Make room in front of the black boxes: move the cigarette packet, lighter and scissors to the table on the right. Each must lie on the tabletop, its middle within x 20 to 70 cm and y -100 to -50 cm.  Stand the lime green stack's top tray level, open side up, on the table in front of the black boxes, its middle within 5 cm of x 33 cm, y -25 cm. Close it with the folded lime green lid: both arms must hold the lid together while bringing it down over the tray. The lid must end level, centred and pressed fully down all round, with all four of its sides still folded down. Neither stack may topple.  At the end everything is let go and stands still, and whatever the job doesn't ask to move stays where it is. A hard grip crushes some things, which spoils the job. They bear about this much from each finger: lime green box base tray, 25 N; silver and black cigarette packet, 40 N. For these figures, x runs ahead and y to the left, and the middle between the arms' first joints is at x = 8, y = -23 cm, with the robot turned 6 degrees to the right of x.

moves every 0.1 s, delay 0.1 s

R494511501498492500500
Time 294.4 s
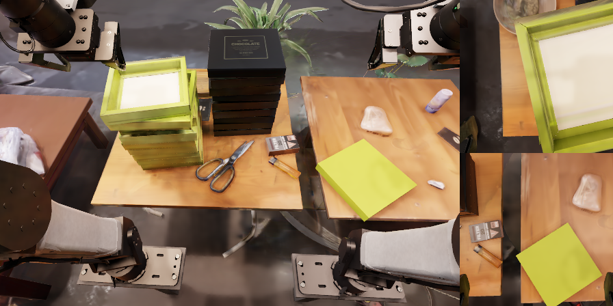C555 R572561339502587549600500496098 L439564344501590543600499499098

R488522501497484500500
R483531502496477500500
R480530503497473500500
R477526504499471500500
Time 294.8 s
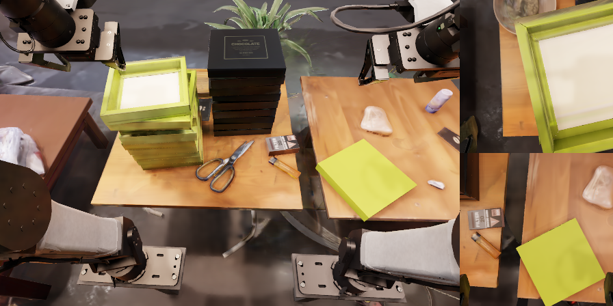C555 R570571338495591541599500512098 L439564344501590543600499499098

R475525505499470499500
R474527504499470499500
R474528504498470499500
R475529503497470499500
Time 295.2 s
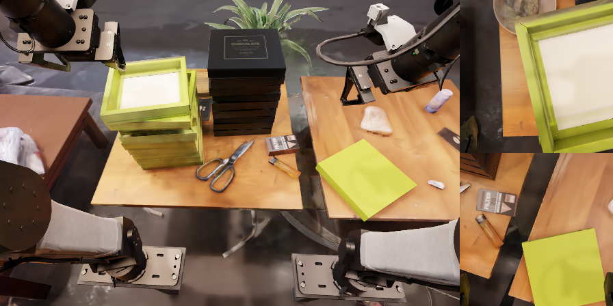C555 R563579339486592536592499538098 L439564344501590543600499499098

R474529502497470499500
R473529499497470498500
R472528496497470498500
R472526494497471498500
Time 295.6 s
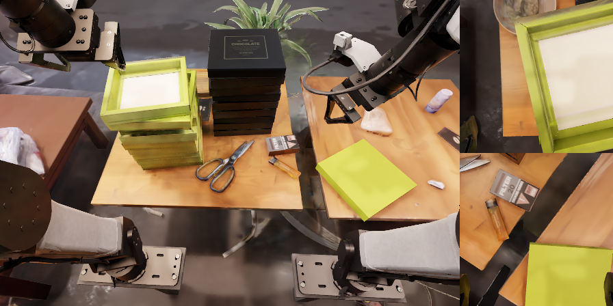C555 R556590339480595525575498566098 L439564344501590543600499499098

R472525492497471497500
R472525490497472496500
R472524488497472495500
R473524487497473494460
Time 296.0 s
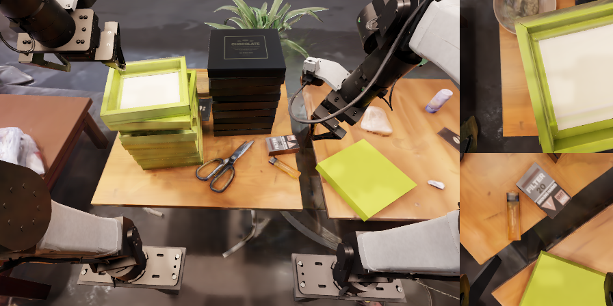C555 R548596336478596518556498583098 L439564344501590543600499499098

R474523487498473493460
R476522488498473493464
R477520489499474492484
R478519491499474492492
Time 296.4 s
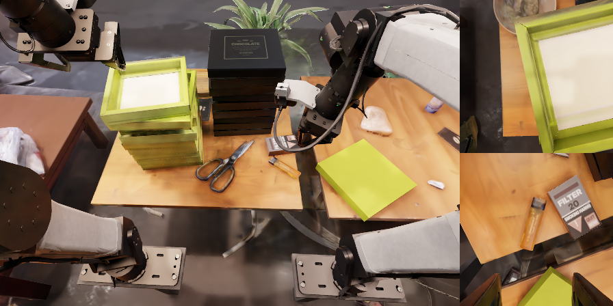C555 R538603333480597511527495596045 L439564344501590543600499499098

R478518492500474492500
R480516494500474492500
R481515495501474492500
R482514496501473492500
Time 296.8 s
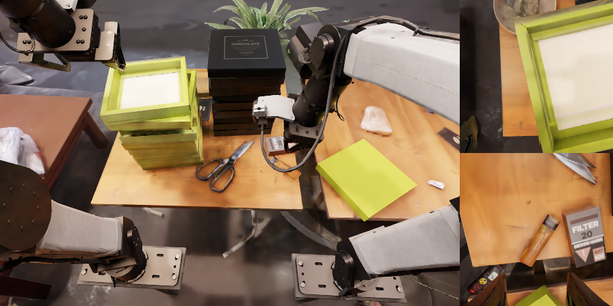C555 R531607333484598508504492600044 L439564344501590543600499499098

R482513497502473492500
R482512498502473492500
R482511500503473493500
R482509502504473493500
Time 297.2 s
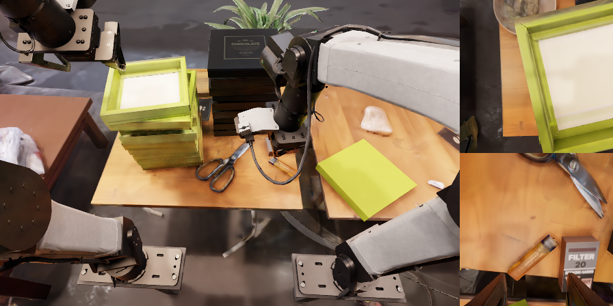C555 R524611332489599508476490597044 L439564344501590543600499499098

R482507504505473494500
R481505506505473494500
R481504507506472495500
R480503508506472495500
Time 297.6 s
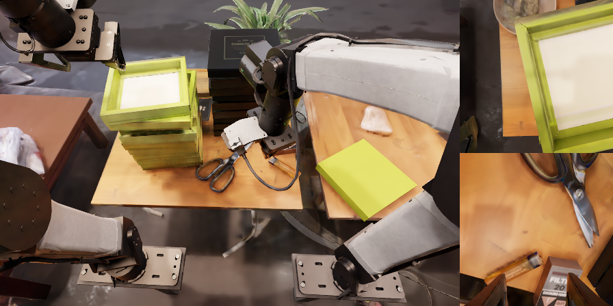C555 R518614334491599510451487586044 L439564344501590543600499499098

R480504508506472496500
R479505509506472496500
R478507509507472496500
R477509511506473497500
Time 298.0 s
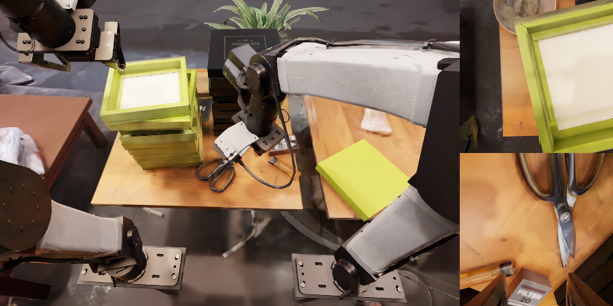C555 R511616337490598515427483567044 L439564344501590543600499499098

R479510511506476498500
R482510511505481498500
R486509510503487499500
R489509508502491499500
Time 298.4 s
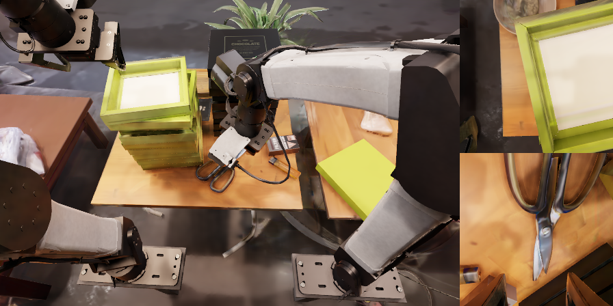C555 R506619340488598518418481553044 L439564344501590543600499499098

R492508506501495499500
R493506505500496499500
R494506504500497499500
R494506504499497499500
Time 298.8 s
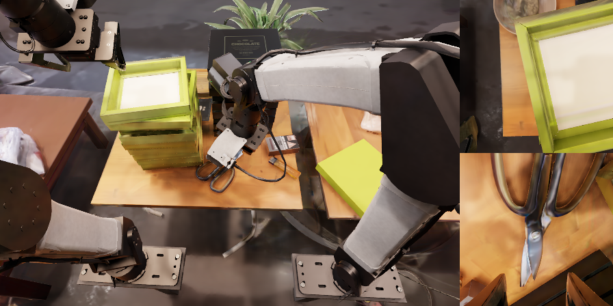C555 R505622342488597519416480550044 L439564344501590543600499499098

R494507503
R495505502
R496503500
R497501499
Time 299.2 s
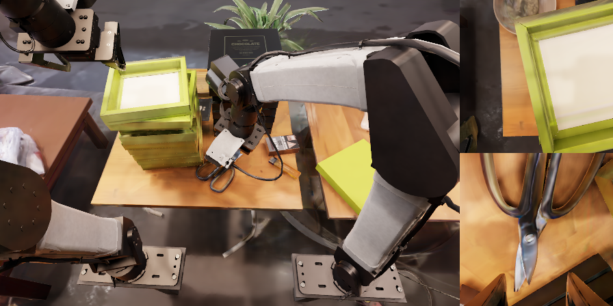C555 R504624344488597519415480549044 L439564344501590543600499499098

R498500498
R498500498
R498500498
R499501497
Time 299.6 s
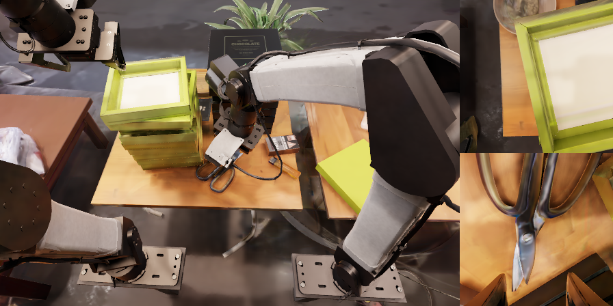C555 R503623344487597519415479549044 L439564344501590543600499499098

R500501496
R501502496
R502502497
R501501498
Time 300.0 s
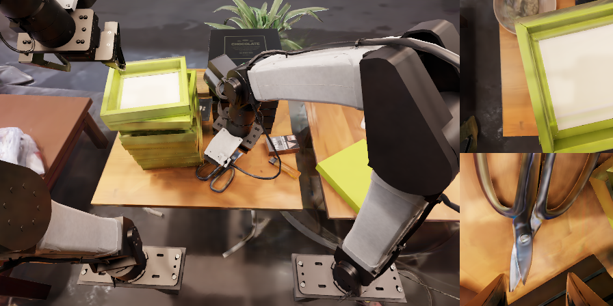C555 R503624344488598518415480548044 L439564344501590543600499499098

hold
hold
hold
hold
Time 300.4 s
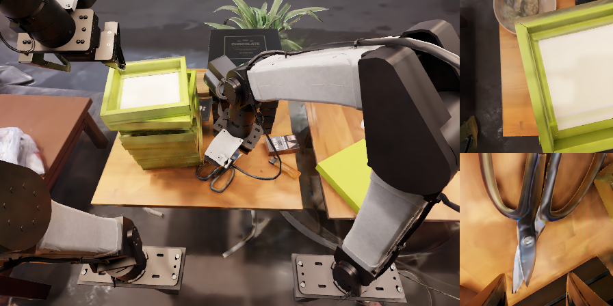C555 R503624343488598518414481548044 L439564344501590543600499499098

R500510501
R502521502
R502532503
R503539503
R501535504
R499529505
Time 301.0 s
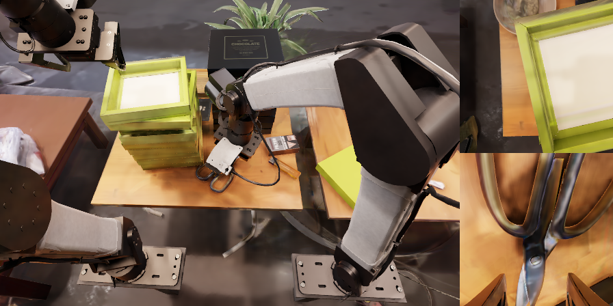C555 R503635343490598516414484548044 L439564344501590543600499499098

R498522506503500502500
R499519505
R501514504
R502514503
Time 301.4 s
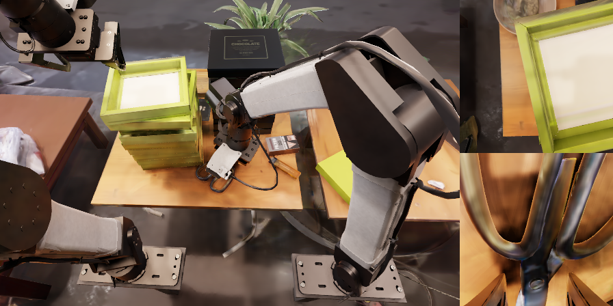C555 R502637344489598517414481547044 L439564344501590543600499499098

R503514501500501500494
R504514500500501500494
R504514500500501500489
R504514499500501500489
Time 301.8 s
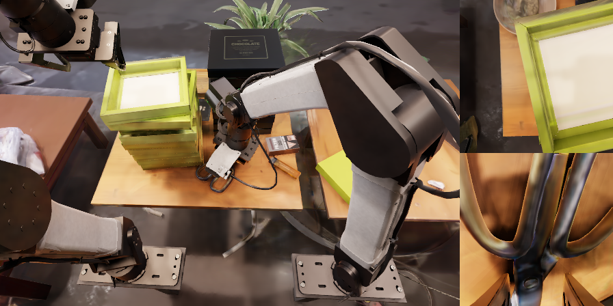C555 R502637345488598519414481547033 L439564344501590543600499499098

R504514499499501500489
R504514498499501500489
R504513498499501500489
R504513497498501499489
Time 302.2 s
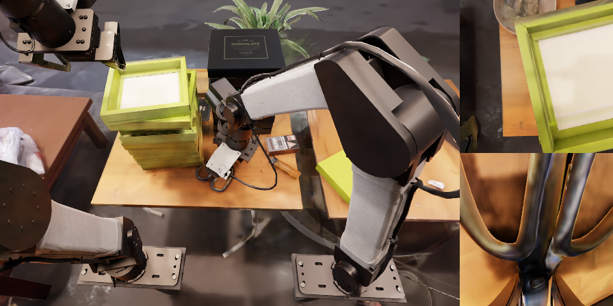C555 R502637346487597520414479547020 L439564344501590543600499499098

R505513496497501499489
R505513496497501499494
R505505495497501499494
R506496494497501499494
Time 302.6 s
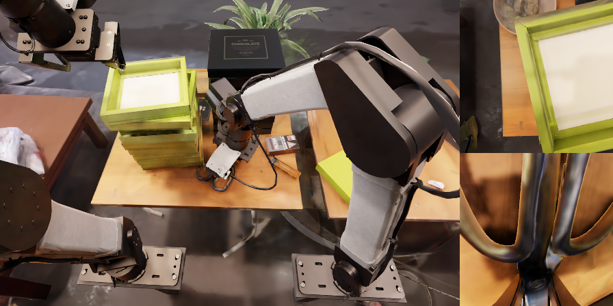C555 R502637346487597520414479547020 L439564344501590543600499499098

R506488493497501499504
R506479493
R506471493
R506463493
R503464498
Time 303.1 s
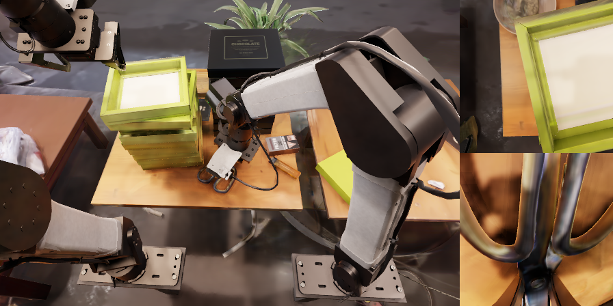C555 R504635343490598516413484547020 L439564344501590543600499499098

R500469502502501502500
R499476502502501502500
R500480502502501502500
R499480503503501503500
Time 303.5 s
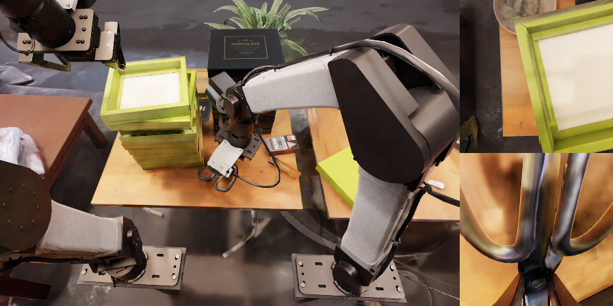C555 R504633343491598515413484547020 L439564344501590543600499499098

R498480504503501503500
R498482504503501503500
R498487504502501502500
R500495501
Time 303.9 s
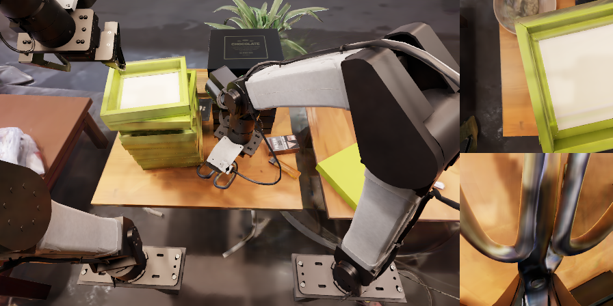C555 R503628344488598518414481547020 L439564344501590543600499499098

hold
hold
hold
hold
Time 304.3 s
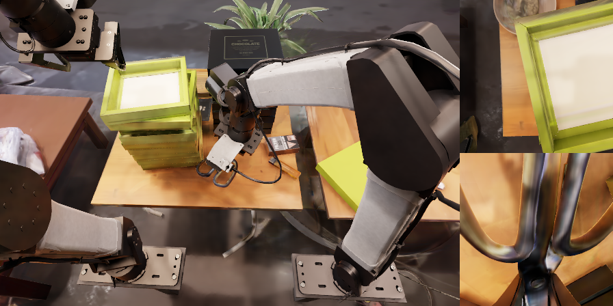C555 R504628344488598518414481548020 L439564344501590543600499499098

R510498494
R520494489
R530492486500504500500
R534491487500506500500
R535495490499509500500
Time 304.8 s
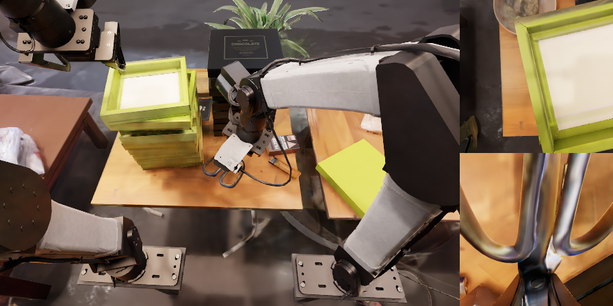C555 R512624341488597520418479553020 L439564344501590543600499499098

R536498492498511500500
R537501494497513500500
R536502495497514500500
R536502495497515501500
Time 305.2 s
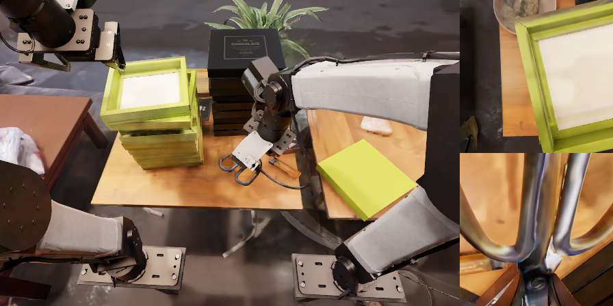C555 R523622341490597521426478563020 L439564344501590543600499499098

R535503495497516501500
R535503495497516501500
R534503495497517501500
R534503495498517501500
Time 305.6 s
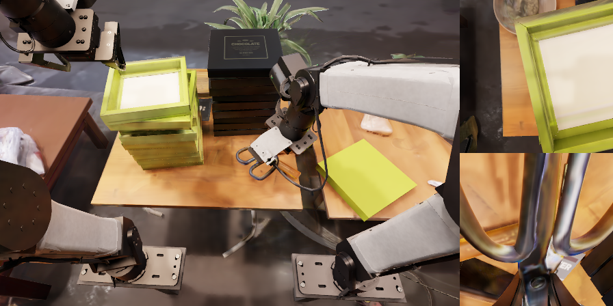C555 R535621341492597522439478576020 L439564344501590543600499499098

R534503495498517501500
R534503496498517501500
R534504496498517501500
R534504496498518501500
